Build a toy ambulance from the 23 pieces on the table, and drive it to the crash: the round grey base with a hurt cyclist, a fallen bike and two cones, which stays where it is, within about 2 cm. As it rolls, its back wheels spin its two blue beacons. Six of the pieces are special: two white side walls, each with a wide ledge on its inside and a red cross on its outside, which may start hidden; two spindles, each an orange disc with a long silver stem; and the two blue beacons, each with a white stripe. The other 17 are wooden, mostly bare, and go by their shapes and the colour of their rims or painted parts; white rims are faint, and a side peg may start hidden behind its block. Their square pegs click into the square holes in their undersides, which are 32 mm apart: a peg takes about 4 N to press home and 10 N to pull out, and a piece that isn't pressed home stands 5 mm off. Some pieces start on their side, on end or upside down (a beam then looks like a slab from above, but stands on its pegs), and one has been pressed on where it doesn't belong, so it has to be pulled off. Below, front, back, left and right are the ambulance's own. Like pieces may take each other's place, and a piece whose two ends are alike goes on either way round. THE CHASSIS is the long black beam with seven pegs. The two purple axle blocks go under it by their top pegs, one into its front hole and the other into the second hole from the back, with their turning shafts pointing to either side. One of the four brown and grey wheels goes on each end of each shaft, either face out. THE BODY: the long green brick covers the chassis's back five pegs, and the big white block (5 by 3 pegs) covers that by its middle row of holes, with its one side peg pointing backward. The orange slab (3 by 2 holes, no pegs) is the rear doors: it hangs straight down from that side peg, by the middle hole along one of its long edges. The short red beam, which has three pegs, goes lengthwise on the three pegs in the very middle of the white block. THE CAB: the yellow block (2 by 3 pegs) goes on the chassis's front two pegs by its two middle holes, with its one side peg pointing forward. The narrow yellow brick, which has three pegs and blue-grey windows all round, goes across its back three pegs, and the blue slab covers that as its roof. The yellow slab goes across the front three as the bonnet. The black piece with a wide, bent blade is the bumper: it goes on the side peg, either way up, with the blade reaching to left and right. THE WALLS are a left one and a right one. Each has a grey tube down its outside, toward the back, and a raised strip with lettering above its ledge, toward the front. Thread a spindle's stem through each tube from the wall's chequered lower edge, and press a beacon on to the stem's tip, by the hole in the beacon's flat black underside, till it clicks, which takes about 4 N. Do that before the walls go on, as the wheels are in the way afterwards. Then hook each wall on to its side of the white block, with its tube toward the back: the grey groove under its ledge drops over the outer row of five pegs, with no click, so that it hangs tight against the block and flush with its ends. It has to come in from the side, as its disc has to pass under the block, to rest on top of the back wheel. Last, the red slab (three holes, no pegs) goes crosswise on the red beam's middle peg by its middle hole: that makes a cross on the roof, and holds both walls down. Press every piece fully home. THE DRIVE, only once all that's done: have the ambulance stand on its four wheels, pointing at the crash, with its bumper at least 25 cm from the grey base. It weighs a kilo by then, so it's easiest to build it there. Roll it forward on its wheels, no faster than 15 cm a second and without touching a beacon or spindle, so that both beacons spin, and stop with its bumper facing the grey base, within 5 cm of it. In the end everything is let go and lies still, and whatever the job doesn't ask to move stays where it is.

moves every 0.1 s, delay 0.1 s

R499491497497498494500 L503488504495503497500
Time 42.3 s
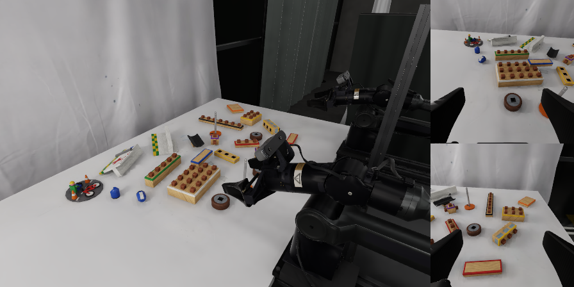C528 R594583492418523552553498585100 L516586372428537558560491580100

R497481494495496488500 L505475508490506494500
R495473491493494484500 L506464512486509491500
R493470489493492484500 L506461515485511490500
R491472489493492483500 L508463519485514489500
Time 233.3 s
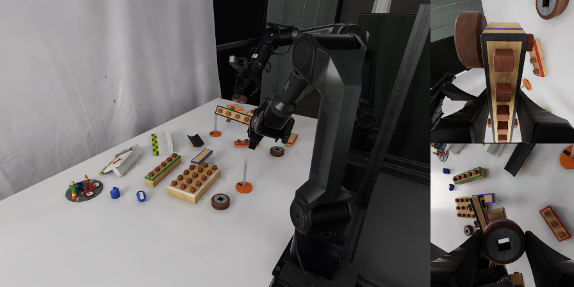C528 R523577471454582465546555570051 L539590454500537593469588465031

L508494504504504502490
L508494503503504502490
L508494503503504502490
L507495503503504501490
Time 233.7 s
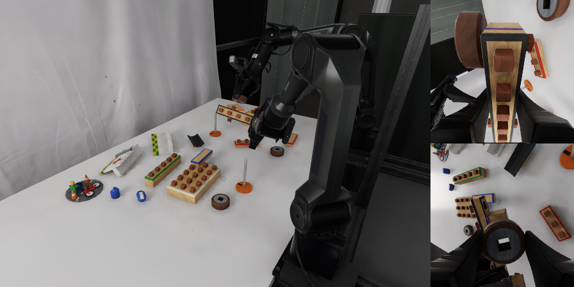C528 R523577471454582465546555570051 L540590454500536593468589466031

L506495503503503501490
L504497502502502501490
L502498501
hold
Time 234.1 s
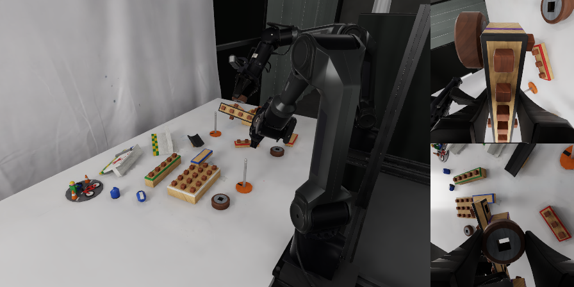C528 R523577471454582465546555570051 L541589455502534594467589469031

hold
hold
R498498500500498498490
R496496500500496497490
R498499498500496497490
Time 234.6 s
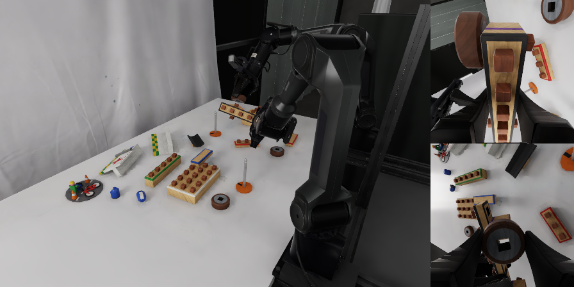C528 R521576472454581465545556570051 L541589455502534594466589469031

R501504497501497497490
R503506498501498498490
R503505500
R504504501
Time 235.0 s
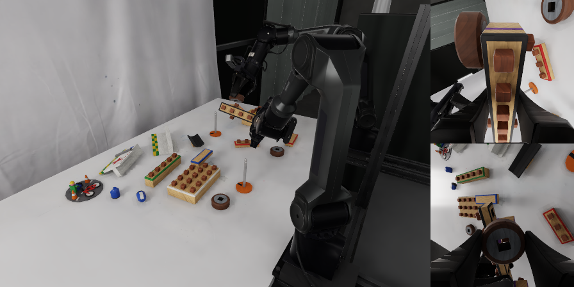C528 R520576470455582463544556571051 L541589455502534594466589469031

R504504501
R504504501
R504504501
R503504501
R503503501
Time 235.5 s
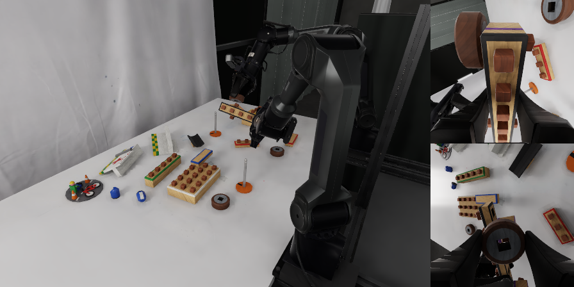C528 R520576470455582464544555571051 L541589455502534594466589469031

R503503501
R502502500
R502501500
hold
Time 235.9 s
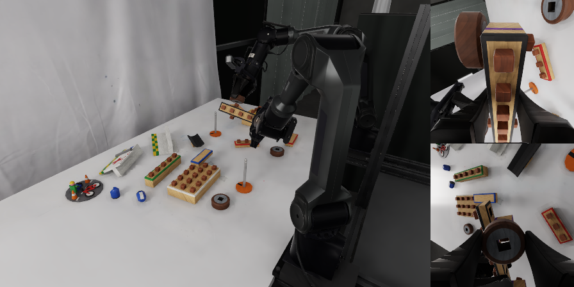C528 R521577471456582464544555572051 L541589455502534594466589469031

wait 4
R500502501
R499505501500501499490
R498507500
R497507500
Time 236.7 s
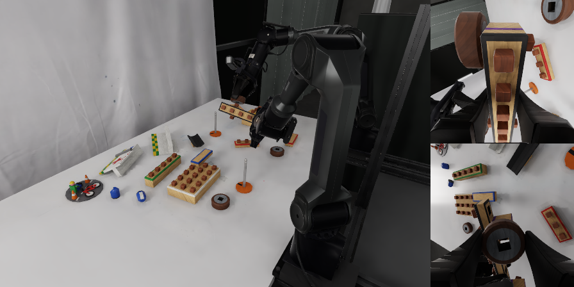C528 R522578470457583464544554572051 L541589455502534594466589469031

R496508499
R495507499
R496506495
R497505492
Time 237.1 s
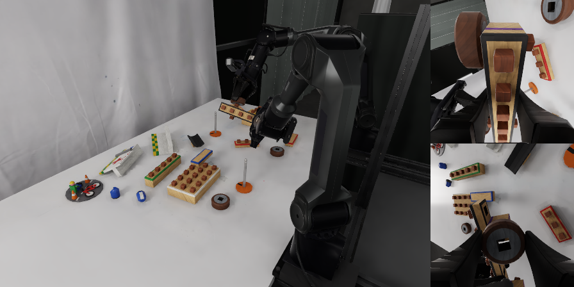C528 R522579471458583464545554571051 L541589455502534594466589469031

R499504489
R501502487 L501498500
R502500486 L501497501
R502500488 L501496501
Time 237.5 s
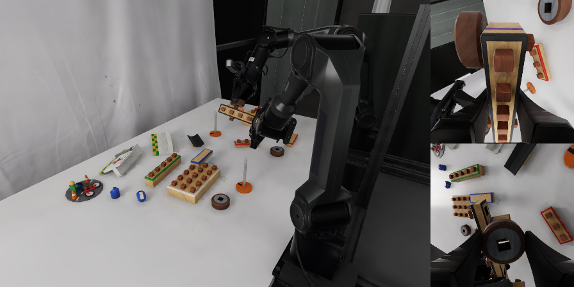C528 R521580470456583465545554571051 L541590454502535594467589467031

R502501490 L501496501
R503501491504502501490 L500497501
R502500492509505503490 L499498501
R502500493513507505490 L499498501
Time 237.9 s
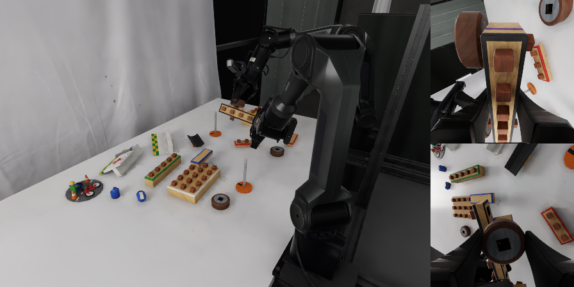C528 R521580469454583469545552572051 L541590454502535594467589468031

R501499494514508506490 L499498501
R500500496509505504490
R499500497504502502490
R499500499
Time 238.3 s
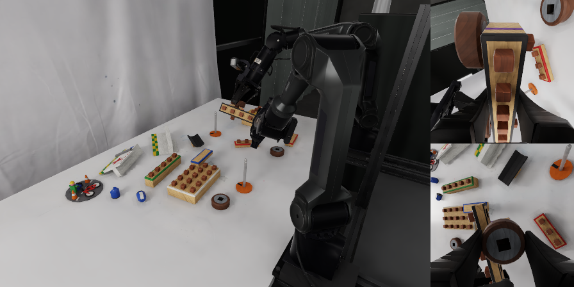C528 R521580469448584484548544576051 L542590455503534594466589469031

R498500500
R498500500
R498500498
R498501498
R498500498
R498500498
R499501498
R499500499
hold
R500506497499500499490 L503492502503502501490
R501512496498499498490 L506485505506502502490
R502515495498499497490 L508477507508504502490
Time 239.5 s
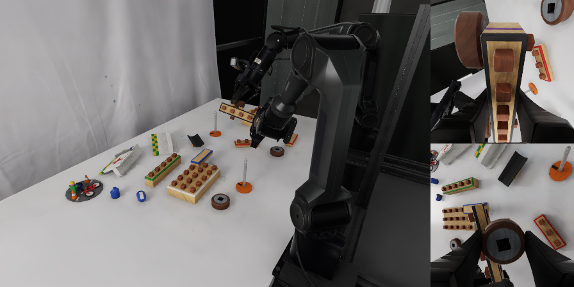C528 R521580469448584484548544576051 L541589455503534594467589469031

R504518494498499495490 L510470509511505503490
R506521493498499494490 L512464511513506504490
R508524492498499492490 L514458511516507506490
R509522492498499493490 L513460510515506506490
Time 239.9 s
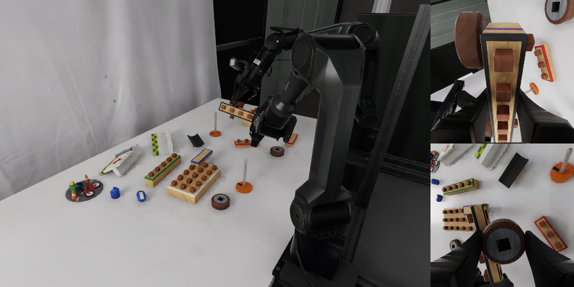C528 R520581469447583484547544576051 L541589455503533594468590470031

R509522492497499493490 L513461510515506506490
R508522492498499493490 L513461510515506506490
R508522492498499493490 L513461510515507506490
R509522492498499493490 L513461510515507506490
R509522492498499493490 L513461510515506506490
R507518494498499494490 L509471507511504504490
R506515495498500495490 L506480505508503503490
R505513496498500496490 L504485503506502503490
R505511497499500496490 L503489502504502502490
R505511498499500496490 L503490502504502502490
R504509498499500497490 L502494501503501501490
R504508498499500497490 L500496500502500501490
R503507499 L500498499501500501490
R503506499499501498490 L500501498500500501490
R503505499 L499504497499499500490
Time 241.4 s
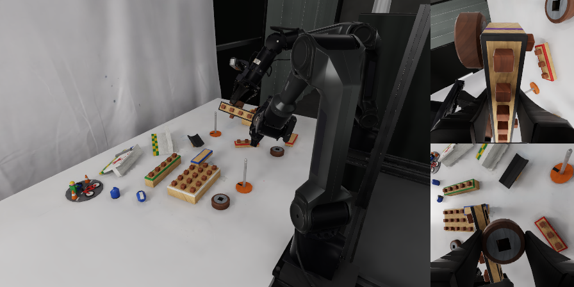C528 R520580469447583484547545576051 L541588455503533594467589470031

R502504500 L498506497
R502504500 L498506497
R503505500 L499505497
R503505499 L499505497
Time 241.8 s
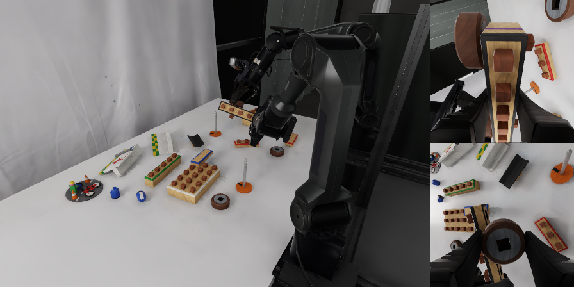C528 R520580469447583484547545576051 L541588456502533594467589470031

R503505499 L499506497
R503505499 L499506497
R503505499 L499506497
R502504500 L499505497
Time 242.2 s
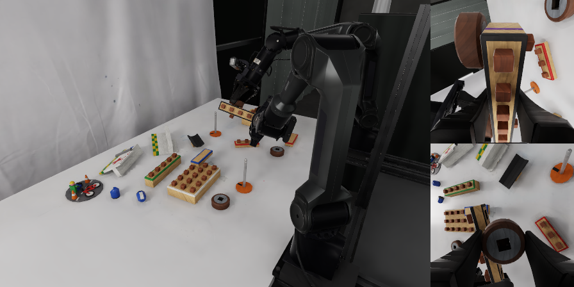C528 R520580469447583484548545575051 L541588456502533594466589470031

R502504500 L499505497
R502503500 L499505497
R501503500 L499504498
R501503500 L499504498
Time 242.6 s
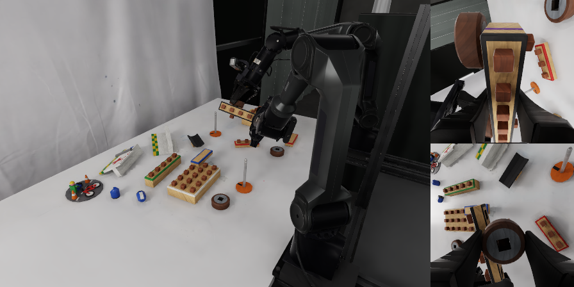C528 R520580469447583484548545575051 L541589455502532595466589470031

R501502500 L499503499
R501502500 L499503499
L499502499
L499502499
R501501500500500500520 L499502499
R500501500500500500520 L499502499
R500501500500500500516
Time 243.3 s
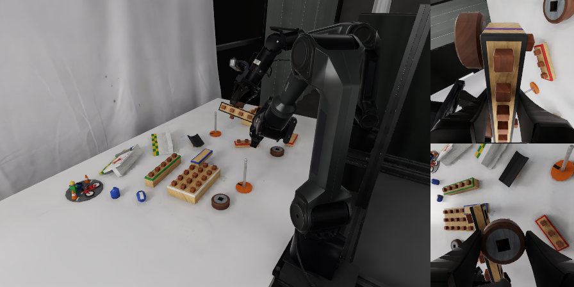C528 R521583469450585483549544575068 L541589455503532595466589471031

R497494501 L499503499
R497494501 L499503500
R497494500 L499503499
R498494500 L499503499
R498495500 L500503500
R498495501 L500503500
R498495501 L500502500
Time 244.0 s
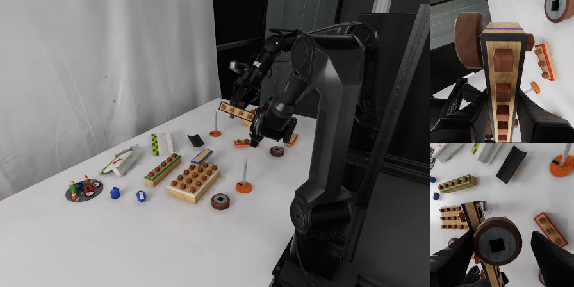C528 R521583469450585483549544575069 L541589455502532595466589471031

R498495501 L499502499
R498496500 L500502499
R498496500 L500502499
R504483503 L488496494499495500490
R510471507 L476491488499491500490
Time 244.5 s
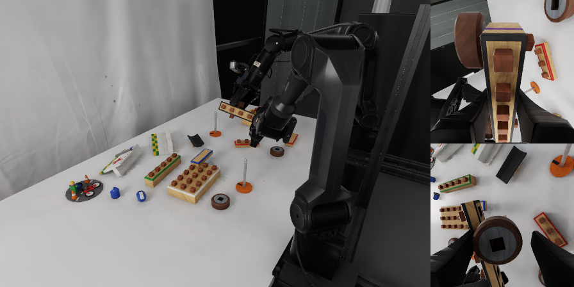C528 R521582469450585483549544575069 L541588455502532595466589470031

R519476506502497498500 L466487481498486499490
R527487507504495495500 L458489476496482497490
R530500509505494492500 L454496474495480494490
R534517508507492488500 L449498469494476490490
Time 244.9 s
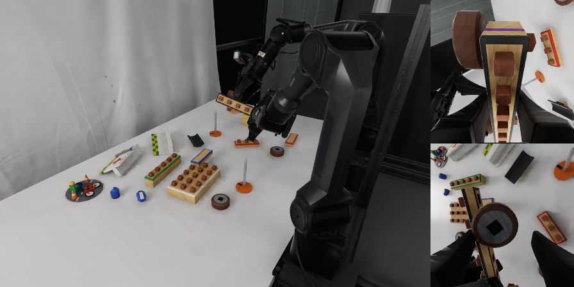C528 R526574466451585480543543579070 L534581452492531595466588468031

R535529507509491487500 L453497466494476489490
R528527500507491489500 L470497472495483491490
R529529496507489489500 L475496472496484491490
R531530494508488488500 L477496470496484489490
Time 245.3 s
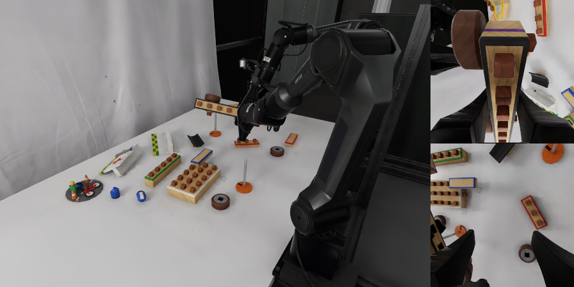C528 R535582468463591483540532586070 L522577443474536590482589459031

R527526495507489489500 L481498474496486490490
R529527495508489489500 L485498473496486488490
R531529494508488488500 L488498472496486486490
R527526496507490489500 L491498476497488488490
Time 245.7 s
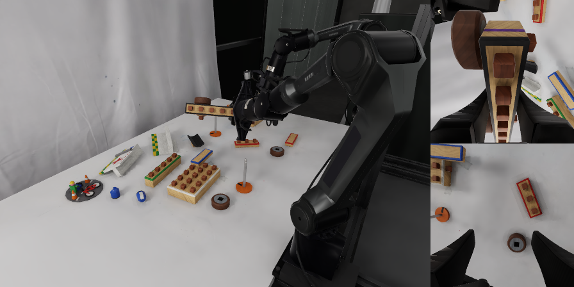C528 R544591466475596487531521593070 L516574435465542584497589455031

R528527496507489489500 L495498477497489486490
R531530495508488488500 L498496477497489484490
R528527496507489489500 L499496480497491486490
R528528496508489489500 L505497482498493484490
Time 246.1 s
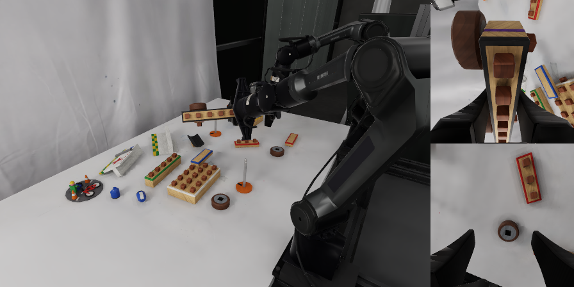C528 R553599463487599491520511597070 L516571428462549578515587453031

R529531496508488488500 L511497483498495482490
R526529497507490489500 L512498485499497484490
R519535499506493492500 L518498488499500483490
R512540500504495495500 L524497489499500481490
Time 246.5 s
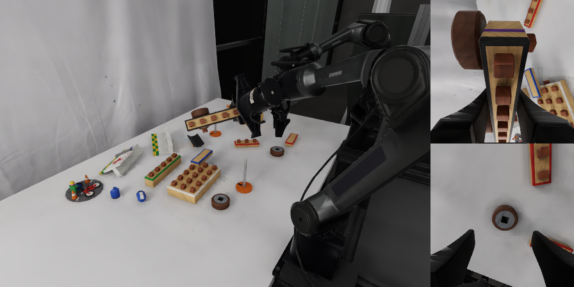C528 R560607461498600497509503600070 L519569424468555577532583454031

R508536501503497496500 L522498491498501484490
R505524502502499497500 L529499492498502482490
R504512502 L536499493498504480490
R503506502 L529500495499503483490
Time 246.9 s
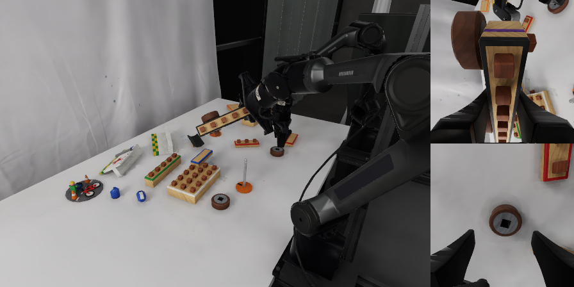C528 R561614461500600499507501600070 L527567421479561577545576452031

R504505502 L534500496498505483490
R505505502 L540499497498507482490
R505505502 L534500497498507485490
R504505502 L536500497498508485490
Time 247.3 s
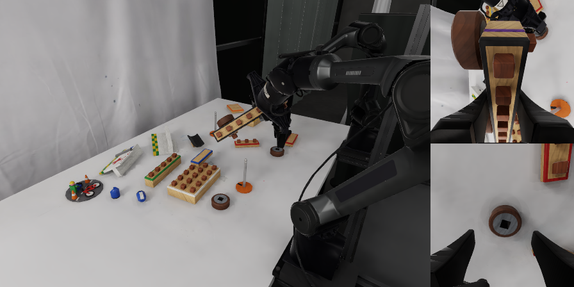C528 R562615462500600499506501600070 L537566420494564577554567449031

R502503501 L536501498498508486490
L537500498498509487490
L528501498498507490490
L524502498498506491490
